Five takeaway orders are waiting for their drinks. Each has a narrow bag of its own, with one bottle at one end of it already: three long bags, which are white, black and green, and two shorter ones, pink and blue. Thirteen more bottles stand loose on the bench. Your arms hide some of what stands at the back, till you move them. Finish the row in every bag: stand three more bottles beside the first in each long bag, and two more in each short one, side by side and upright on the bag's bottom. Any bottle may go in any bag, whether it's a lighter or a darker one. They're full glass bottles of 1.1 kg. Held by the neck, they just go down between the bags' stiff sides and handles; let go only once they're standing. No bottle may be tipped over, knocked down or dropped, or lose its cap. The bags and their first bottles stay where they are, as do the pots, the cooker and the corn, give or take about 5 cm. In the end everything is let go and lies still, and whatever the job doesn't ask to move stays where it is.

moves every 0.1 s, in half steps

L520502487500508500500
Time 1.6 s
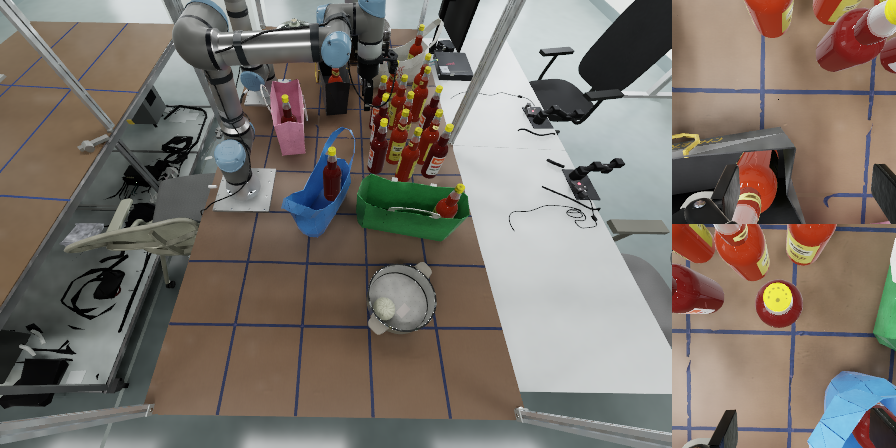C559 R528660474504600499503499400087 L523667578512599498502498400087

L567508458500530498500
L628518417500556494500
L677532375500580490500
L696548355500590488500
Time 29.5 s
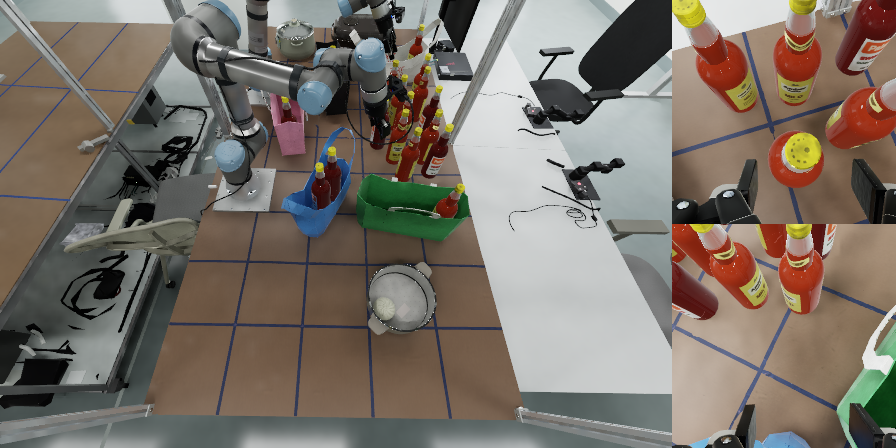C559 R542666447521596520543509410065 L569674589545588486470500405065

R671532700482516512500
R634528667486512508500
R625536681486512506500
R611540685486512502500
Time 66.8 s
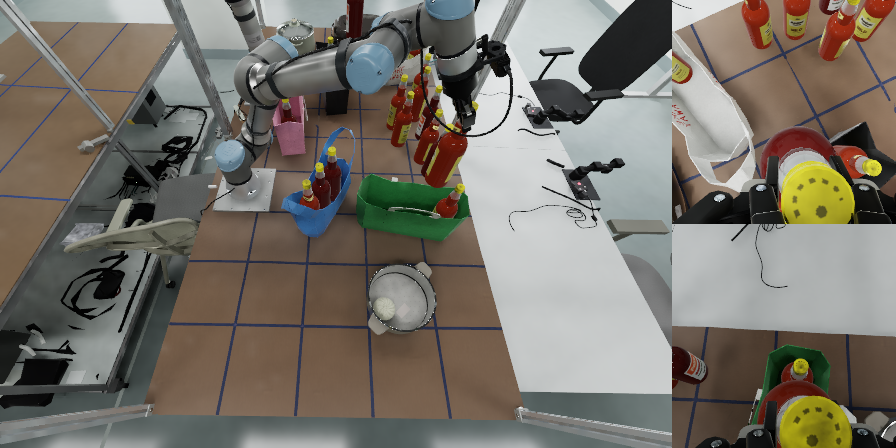C559 R587619398546589503506500400037 L519615626534593484457500410037

L361516692500476502490
L351520682498474502490
L348520662498474500490
L357522636498476500490
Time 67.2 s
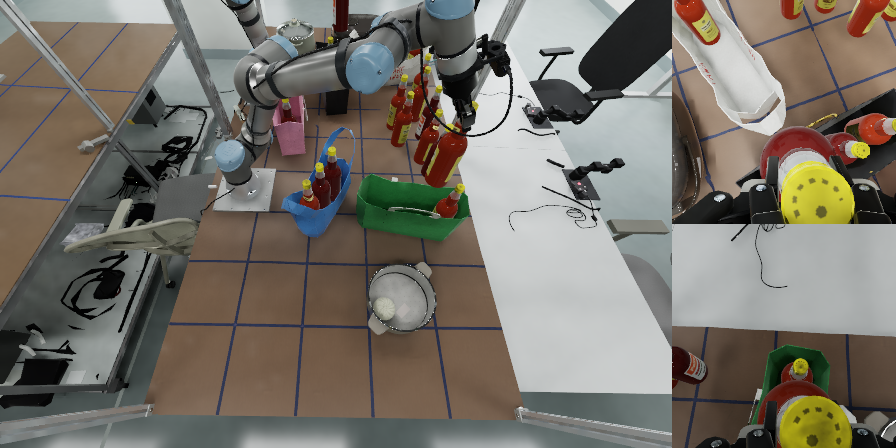C559 R587619398546589502505500400037 L502616649535593488466500406037

L377520605498480498490
L406516574498484498490
L439512546498490500490
L465510525498494500490
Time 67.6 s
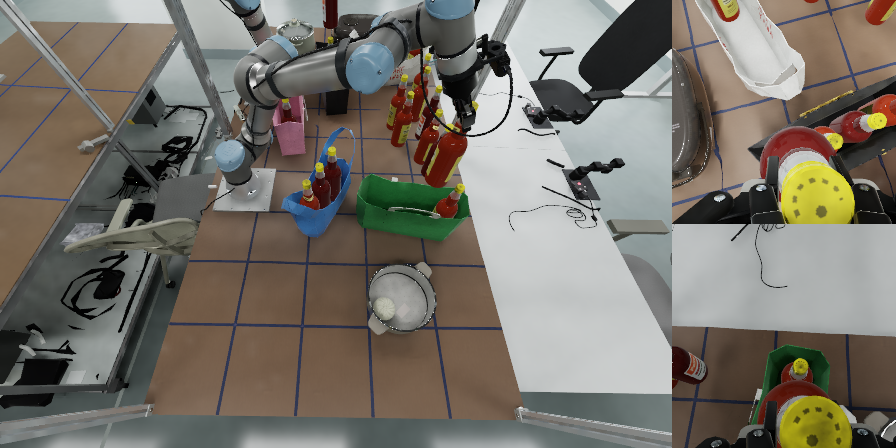C559 R587619398546589502505500400037 L490618659536593490473500404037

L482506512
L490506506
L496504502
L498504500
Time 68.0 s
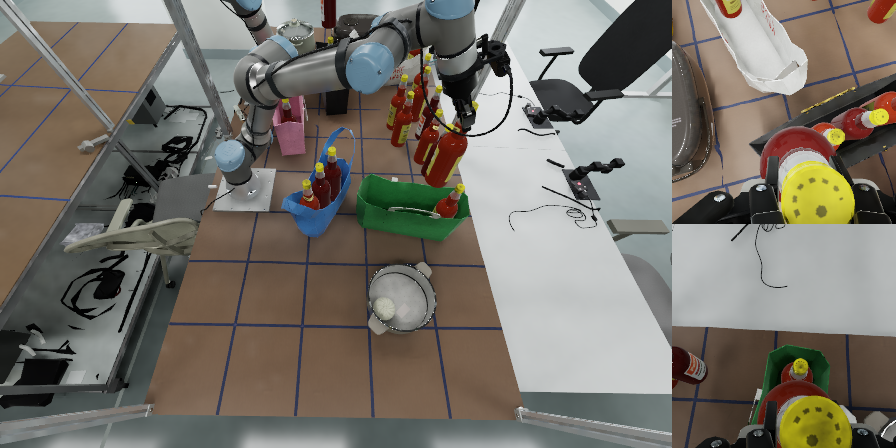C559 R587619398546589502505500400037 L488618660536593490474500403037

L498504500
hold
hold
hold
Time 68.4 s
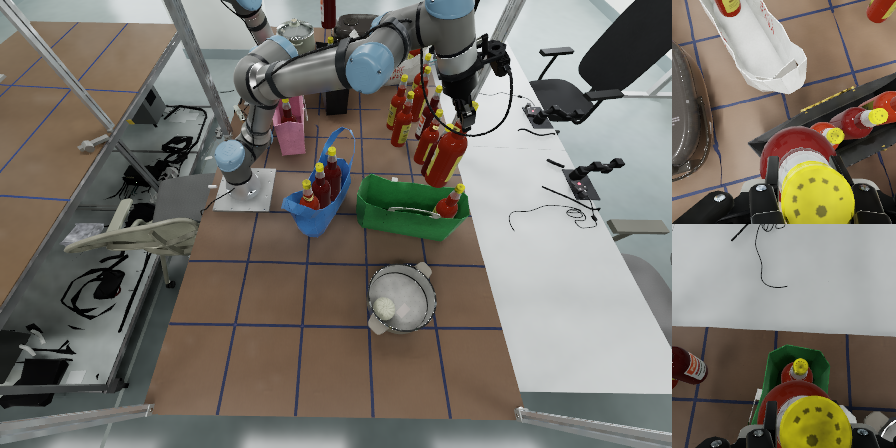C559 R587619398546589502505500400037 L488619660536593490474499403037

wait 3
R500512500 L500512500
R498524500 L500524500
R498536500 L498534502
R496540500 L498540502
R496544500 L498544502
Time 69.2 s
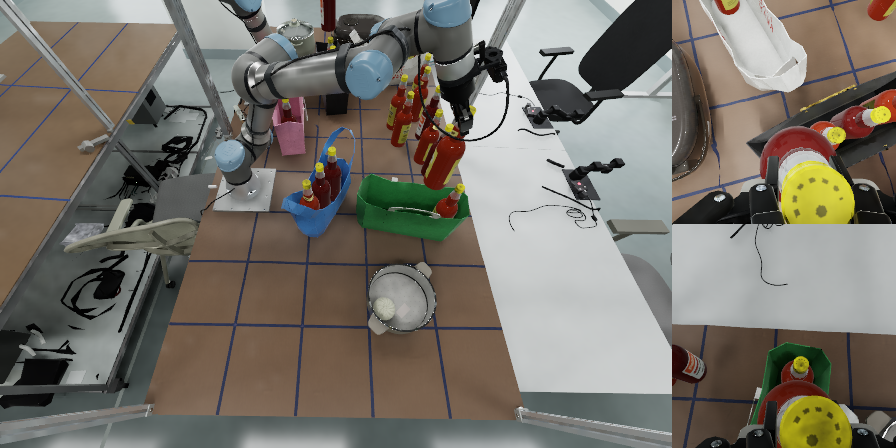C559 R587623398546589502505500400037 L488622660536593490474499403037

R498546500 L498546502
R498548502 L500548502
R498548502 L500550502
R498548502 L500550502
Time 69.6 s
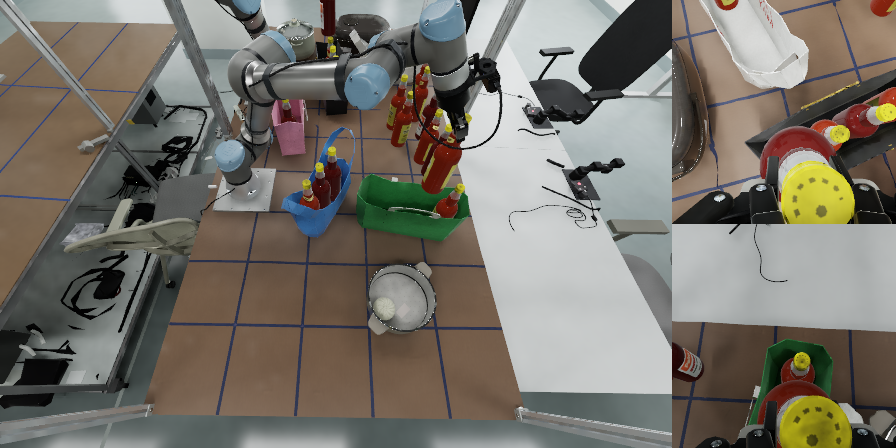C559 R587628398546589502505500400037 L488628660536593490474499403037

R500548502 L500550500
R500548502 L500550500
R500548500 L500548500
R500548500 L500548500
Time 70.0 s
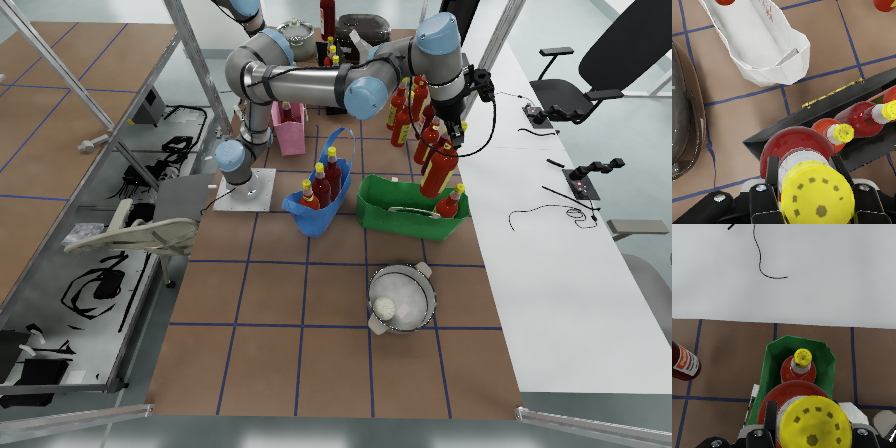C559 R587634398546589502505500400037 L488634660536593490474499403037

R500548502 L500548500
R500550502 L500550500
R498550502 L500550500
R498550502 L500550500
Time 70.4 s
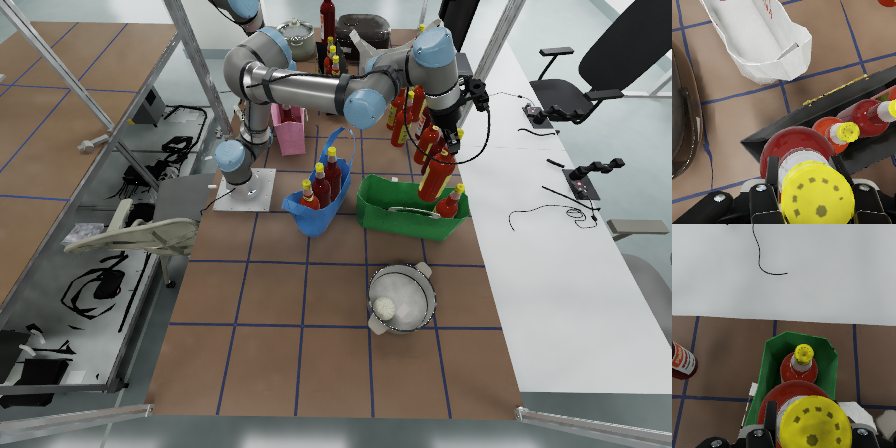C559 R587640398546589502505500400037 L488640660536593490474499403037

R498548502 L500550502
R500548502 L502550502
R500548502 L502548502
R500548502 L502548500
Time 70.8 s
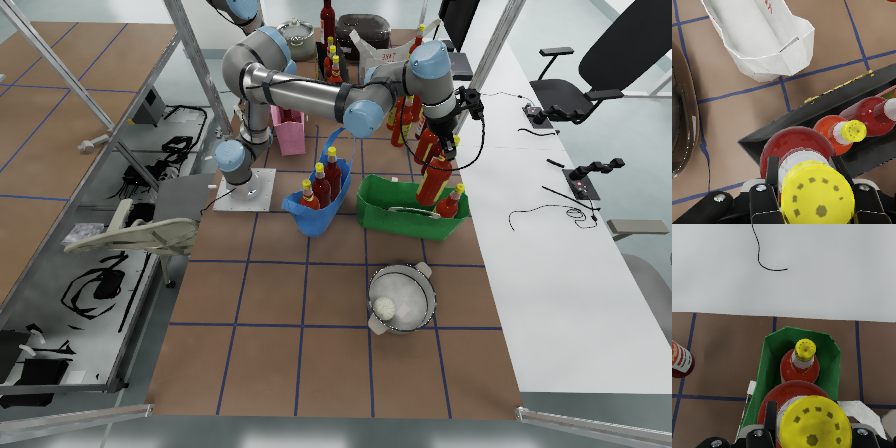C559 R587646398546589502505500400037 L488646660536593490474499403037

R500548502 L500548500
R500548502 L500550500
R500548502 L500550500
R500550502 L500550500
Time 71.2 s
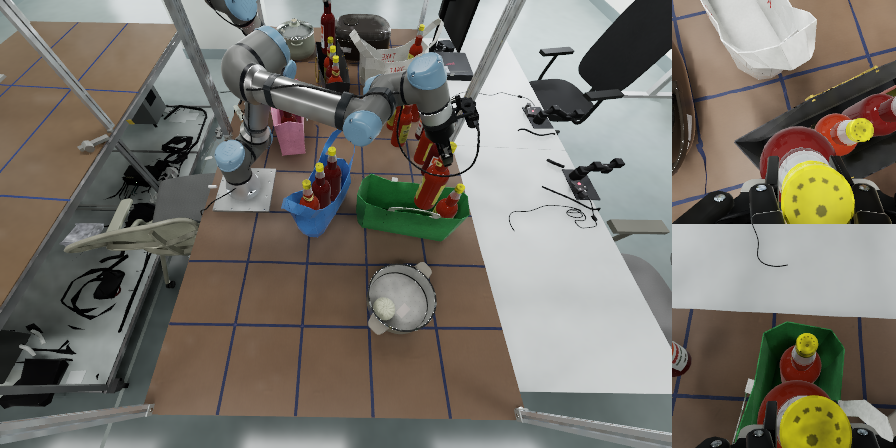C559 R587652398546589502505500400037 L488652660536593490474499403037

R500550502 L500550500
R500550502 L500550500
R498548502 L500550500
R498548502 L500548500
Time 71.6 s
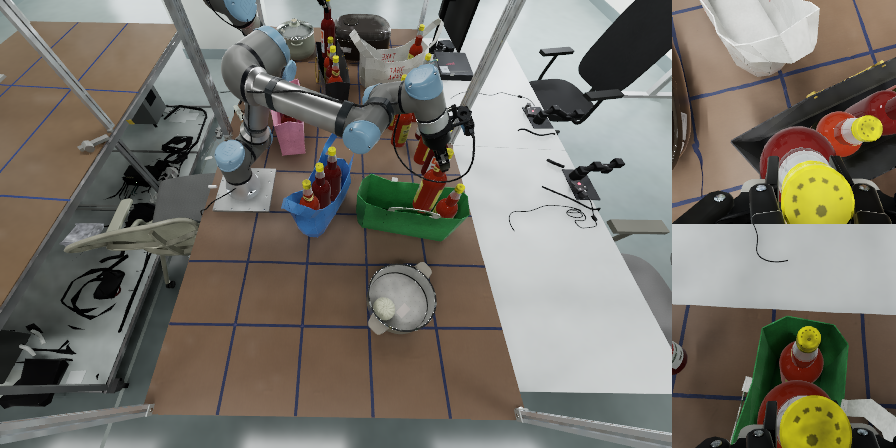C559 R587658398546589502505500400037 L488658660536593490474499403037

R498548502 L500548500
R500548502 L500548500
R500548502 L500550500
R500550502 L500550500
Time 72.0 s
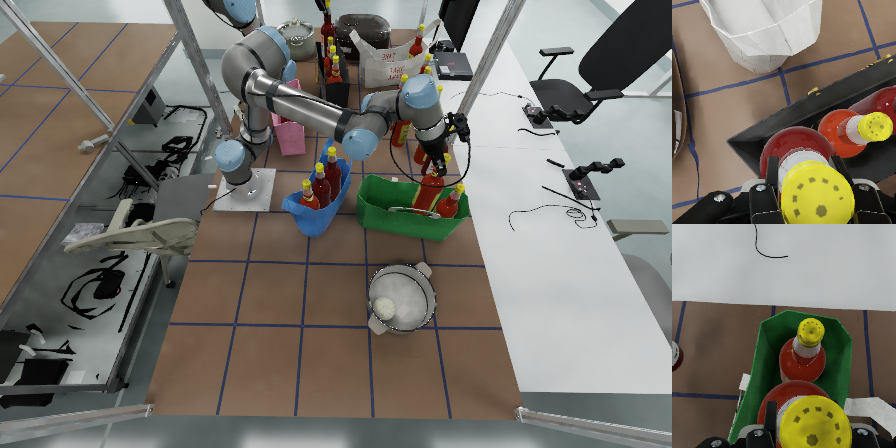C559 R586664398546589502505500400037 L488664660536593490474499403037

R500552502 L500550500
R500554502 L502550502
R500556502 L502550502
R500554502 L502550502
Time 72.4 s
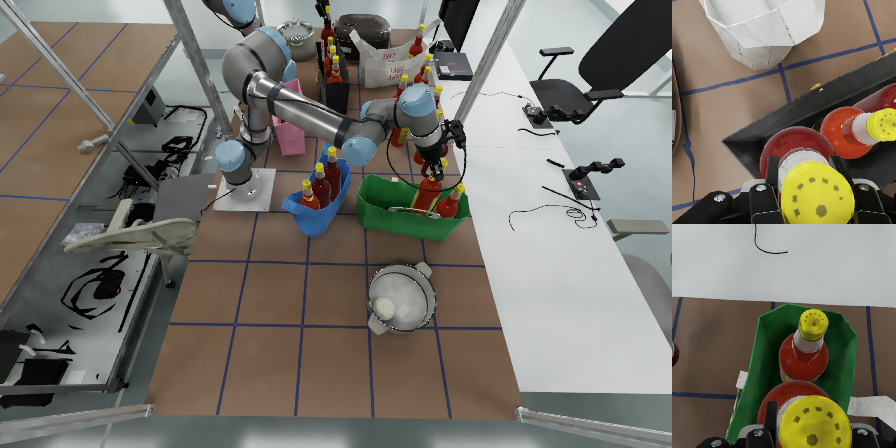C559 R586669398547588502505500400037 L488670660536593490474499403037

R500554500 L500550500
R500554500 L500550500
R500556500 L500550500
R500556500 L500550500
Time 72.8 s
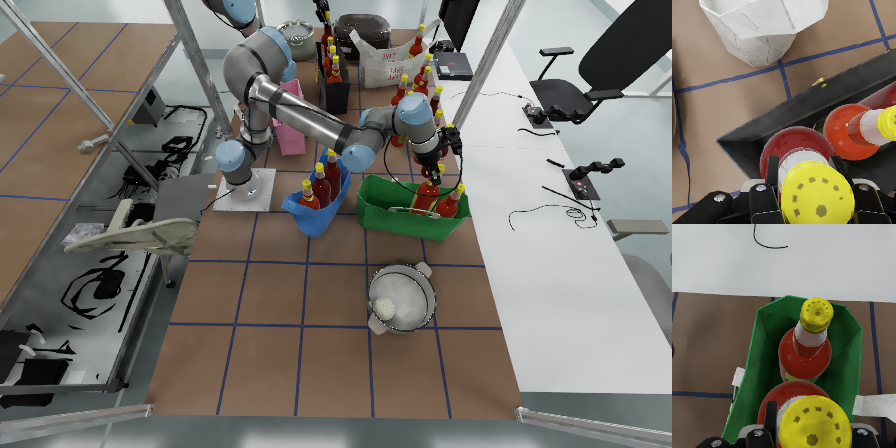C559 R586675398547588502505500400037 L488676660536593490474499403037

R500556502 L500550500
R500554502 L500548500
R500552502 L500546500
R500542502 L500538502
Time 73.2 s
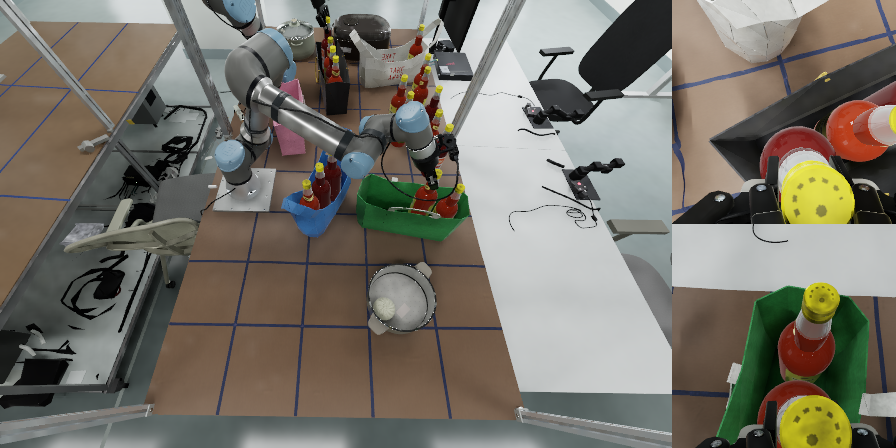C559 R586681398547588502505500400037 L488681660536593490474499403037

R500540502 L500536502
R502538502 L500532502
R502536502 L500532502
R500536502 L500530500
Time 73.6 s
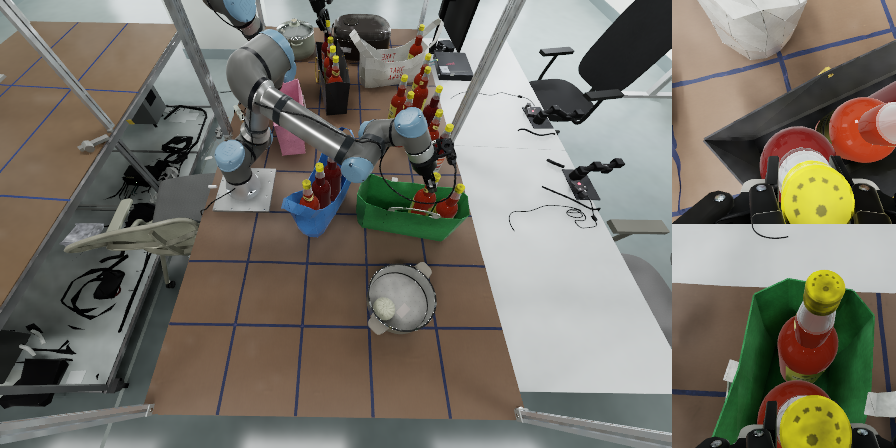C559 R586685398547588502505500400037 L488685660536593490474499403037

R500534500 L500528500
R500532500 L500526500
R500528500 L500524500
R500526500 L500522500
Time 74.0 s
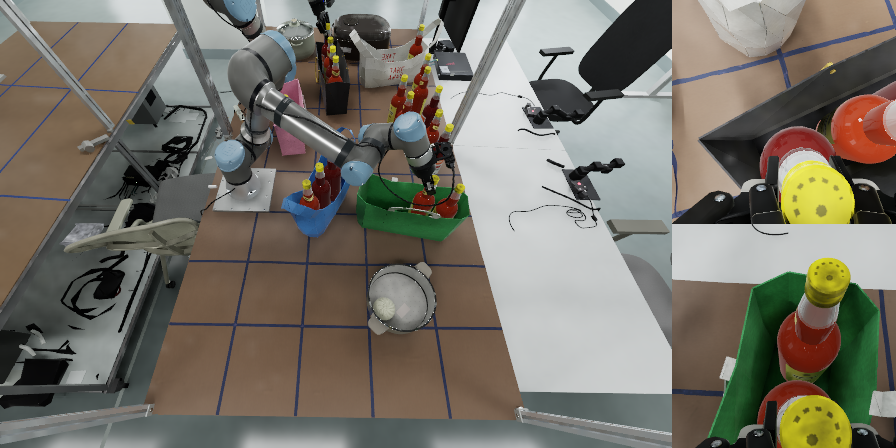C559 R586688398547588502505500400037 L488688660536593490474499403037

R500524502 L500520502
R500522502 L500518502
R500522502 L500516502
R500520502 L500514502
